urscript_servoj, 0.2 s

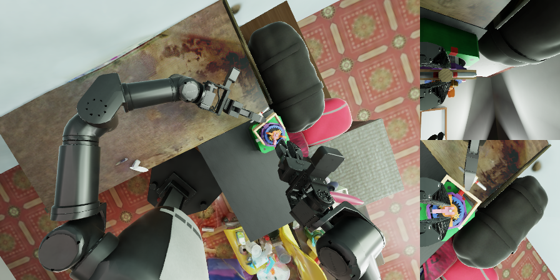R joints 58 -142 -63 -101 -141 38 -36, 535 -71 220, 46 23 -86, 46 -89 0, 16. L joints 105 137 80 -73 146 28 -20, 562 19 111, 36 -90 -26, -5 -29 96, 18. Camera 416 173 819, -8 -7 -99, 66 -75 0
servoj([1.0096, -2.4834, -1.1076, -1.7681, -2.4602, 0.6545, -0.6261]) # right
rq_move(210) # right
servoj([1.8322, 2.3906, 1.3980, -1.2692, 2.5524, 0.4962, -0.3559]) # left
rq_move(206) # left

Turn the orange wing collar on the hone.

servoj([1.0465, -2.4813, -1.0956, -1.7798, -2.4215, 0.6174, -0.6173]) # right
rq_move(96) # right
rq_move(255) # left
